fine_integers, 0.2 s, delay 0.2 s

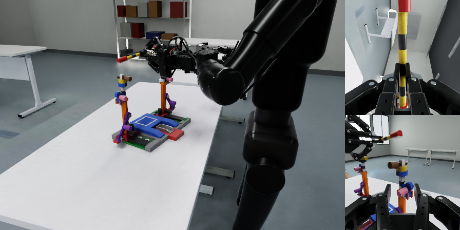R 372 -104 220, 83 56 0, 56 -83 0, 43. L 482 66 307, 95 -32 -4, 7 9 99, 11. Camera 28 912 470, 34 -85 -40, -93 -37 0
37191,-10401,22034,-18786,-5853,-18839,4333,48250,6598,30662,13117,10524,8706,1051

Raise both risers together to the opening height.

37165,-10429,21967,-18797,-5852,-18819,4454,48633,7030,27458,12917,10764,10682,0
